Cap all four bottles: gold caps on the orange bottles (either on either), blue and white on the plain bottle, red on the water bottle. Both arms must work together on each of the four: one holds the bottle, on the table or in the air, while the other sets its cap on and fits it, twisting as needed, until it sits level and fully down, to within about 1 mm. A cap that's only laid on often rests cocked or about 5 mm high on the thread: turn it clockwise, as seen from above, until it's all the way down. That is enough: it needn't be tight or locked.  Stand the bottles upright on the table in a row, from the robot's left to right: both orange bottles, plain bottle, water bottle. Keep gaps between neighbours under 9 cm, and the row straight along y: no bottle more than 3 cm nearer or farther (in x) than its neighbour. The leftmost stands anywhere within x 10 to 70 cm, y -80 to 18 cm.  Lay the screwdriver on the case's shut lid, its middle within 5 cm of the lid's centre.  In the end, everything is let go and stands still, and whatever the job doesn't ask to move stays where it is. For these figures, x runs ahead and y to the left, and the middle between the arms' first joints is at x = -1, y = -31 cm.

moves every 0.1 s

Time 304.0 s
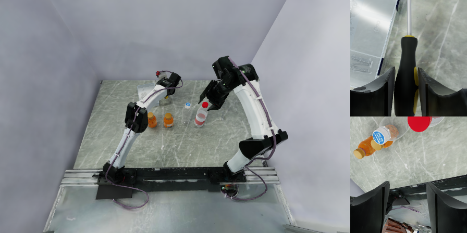C558 R536642357480593531580534451049 L481694424464564568586496550030

L494500490494500505490
L495503492495500504490
L496503495496500503490
L496502495497500503490
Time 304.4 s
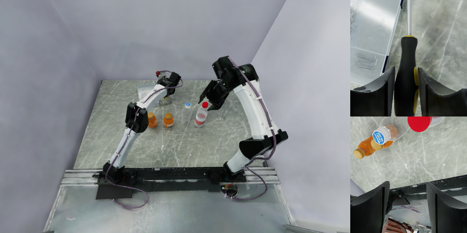C558 R536642357480593531580534451049 L480694423462565566587499550030

L497501496498500502490
L498500497
L498500497
L498500497
L498500497
L498500497
L498500497
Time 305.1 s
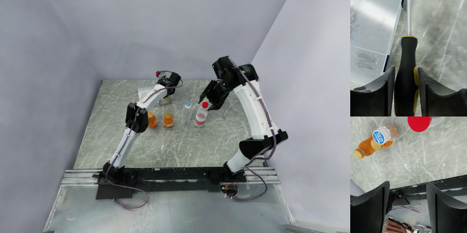C558 R536642357480593531580534451049 L480694422462566565587500550030

L498500498
L498500498
L498500498
L498500498
L498500498
L498500498
L499500498
L499500498
L498500498
L498500498
L498500498
L498500498
L498500498
L498500498
L499496498502500503490
L498493498504500504490
L495485499509501507490
L494470500516503509490
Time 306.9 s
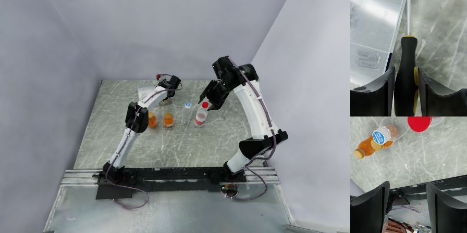C558 R536642357480593531580534451049 L478701420459566563587506550030

L487453504520506507490
L482443508522508504490
L472445513520509500490
L464453515517509499490
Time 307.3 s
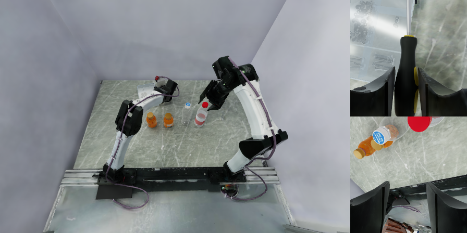C558 R536642357480593531580534451049 L473697417462558572591507542030

L456463515513509499490
L455471513510511498490
L463477510509512498490
L472480509509513497490
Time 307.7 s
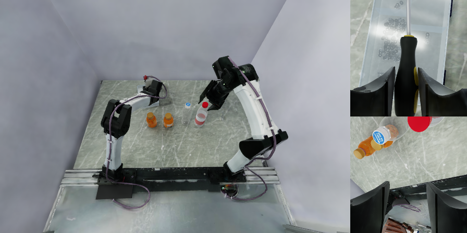C558 R536642357480593531580534451049 L455696417466556575592506537030

L486487510509512497490
L495494510509510497490
L504500510509508498490
L507502509509506498490
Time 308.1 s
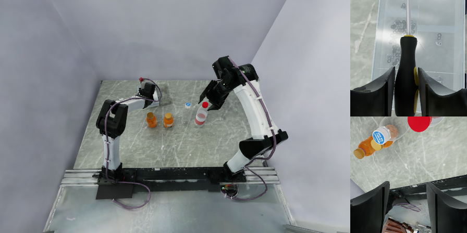C558 R536642357480593531580534451049 L450700417471556578595505532030

L507503509508504498490
L506506508507503498490
L505508507505502499490
L504510505504502500490
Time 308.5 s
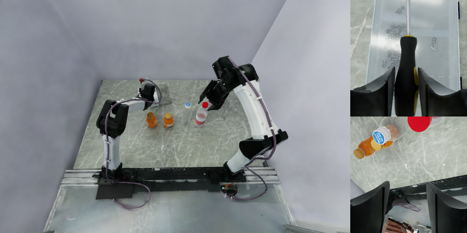C558 R536642357480593531580534451049 L452700419473551582595501531030

L503510503502502500514
L502511500500502500506
L501511499499502501522
L501509498499502501513
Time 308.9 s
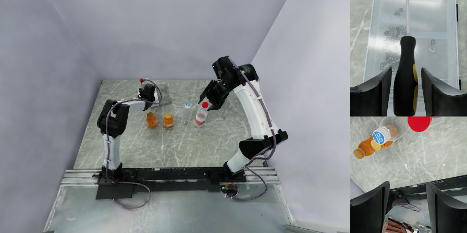C558 R536642357480593531580534451049 L452701420473550582595500530045

L502505497499502501512
L502501496
L503491493
L504480489
L505467484
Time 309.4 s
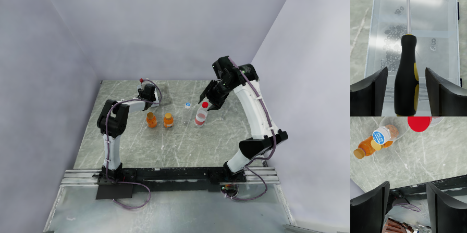C558 R536642357480593531580534451049 L452701419473551582595501530052

L507454480
L506448483
L502451487
L490467499
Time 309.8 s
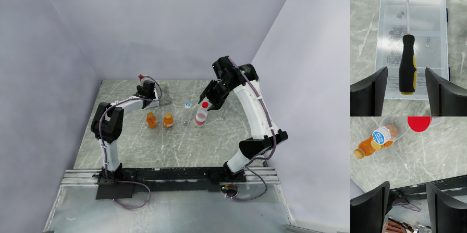C558 R536642357480593531580534451049 L453689415475551582596501529052

L481479509
L472489520501501499500
L466495526501503498500
L465501530500509496486
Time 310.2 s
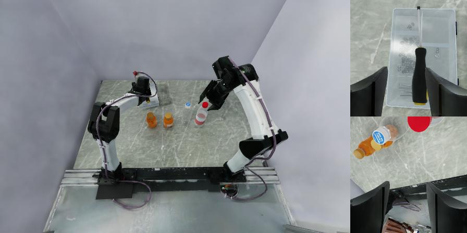C558 R536642357480593531580534451049 L444686419474552582595500530050

L470508533500515494486
L476511534500520492477
L479509535501524490487
L481505535503526488478
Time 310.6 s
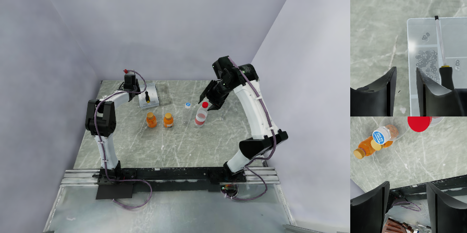C558 R536642357480593531580534451049 L431692427487557581598493520024

L482503535504527488486
L486504533504526488484
L490507530504526490493
L500513521503522492490
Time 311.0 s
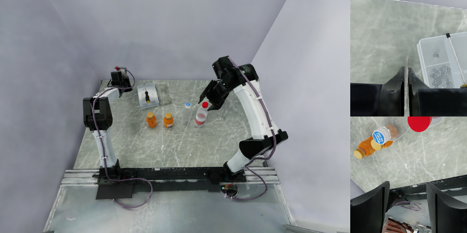C558 R536642357480593531580534451049 L420695437507555583598482504002

L507520512501518494500
L513525505501513497500
L515523504502510498500
L513515505504508499500
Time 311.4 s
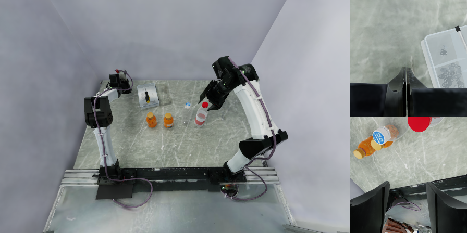C558 R536642357480593531580534451049 L420703438516557581597477497000

L511512506505506500500
L510512504504505500500
L510515503503505500500
L511516501502505500500
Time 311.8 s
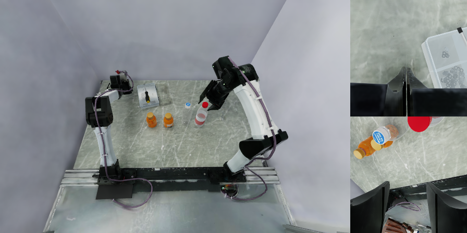C558 R536642357480593531580534451049 L420705439516555582597477496000

L511516501502505500500
L511515501502505500500
L511514501502505500500
L512512501502505500500
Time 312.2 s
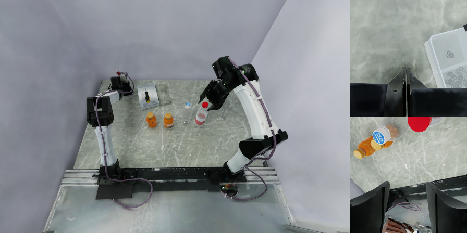C558 R536642357480593531580534451049 L420708440516555582597477496000

L512510500502505500500
L512507500502505500500
L511506500502505500500
L511506499502505500500
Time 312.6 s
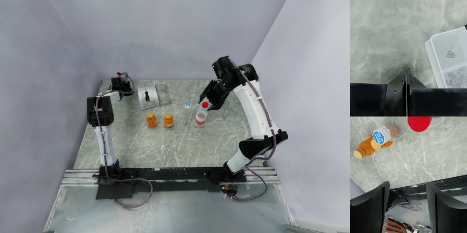C558 R536642357480593531580534451049 L420709440517555582597477495000

L511506499501505500500
L511506499501505500500
L511505499501505500500
L511506499501505500500
L511505499501505500500
L511506499501505500500
L511505499501505500500
L511505499501505500500
L511505499501505500500
L511505499501505500500
L511506499501505500500
L510506499501504500500
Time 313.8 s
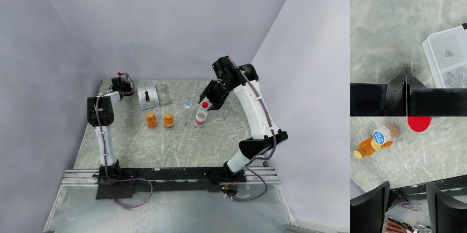C558 R536642357480593531580534451049 L422709440518554582597477493000

L507505499501503500500
L504503500
L502502500
L502502500
L502503500
L502503500
L502503500
L502503500
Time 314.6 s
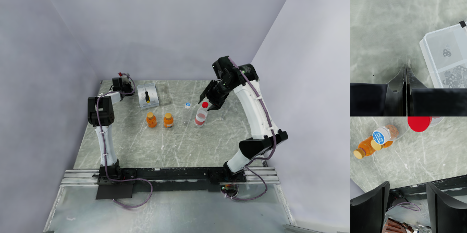C558 R536642357480593531580534451049 L423710440519554582597477492000

L502502500
L503502500
L504502500
L508502501
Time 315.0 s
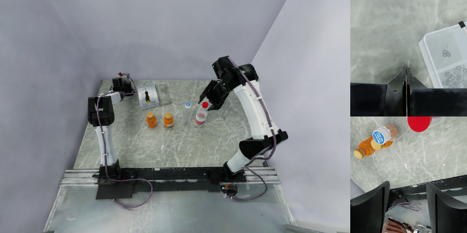C558 R536642357480593531580534451049 L423710440520553582597477492000

L511502502
L514502504500502500500
L515502505
L516502507499503500500
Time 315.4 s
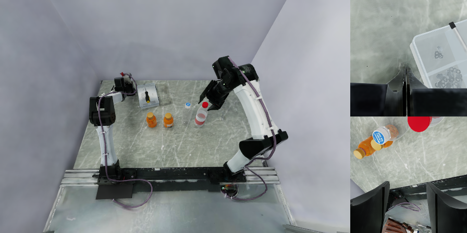C558 R536642357480593531580534451049 L427710441521552583597478489000

L517503509498504500500
L518502510498506500500
L519503508497507500500
L520503506497509500500
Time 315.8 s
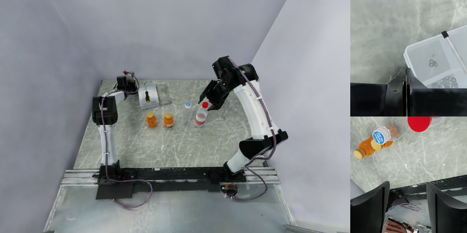C558 R536642357480593531580534451049 L430710444524551582597478486000

L523503505497510500500
L527503504497511499500
L529503503496511499500
L530503502496511499500
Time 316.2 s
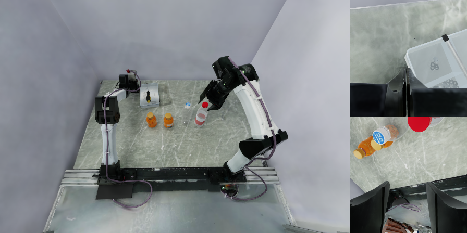C558 R536642357480593531580534451049 L435710448530551581595479478000

L530503501496512499500
L530503500496512499500
L530503500496512499500
L530503499496512499500
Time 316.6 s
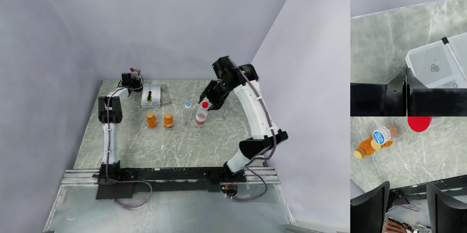C558 R536642357480593531580534451049 L440710450536551578593480471000

L530503498495512499500
L530503497495511499500
L528503496495510498500
L524503494495509498500
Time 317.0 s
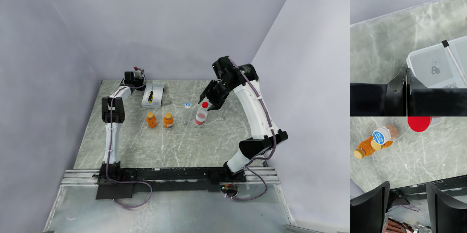C558 R536642357480593531580534451049 L446710452542551575591480463000

L522503494496508498500
L520503494496508499500
L520503494496508499500
L520503494496507499500
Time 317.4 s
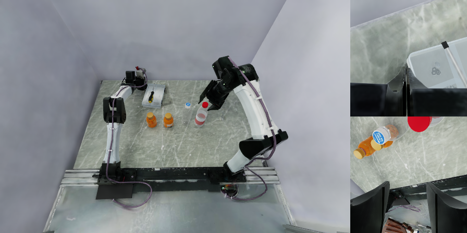C558 R536642357480593531580534451049 L449710453546551573589480459000

L519503493496507499500
L518503493495506499500
L516503493495505498500
L514503493496504498500
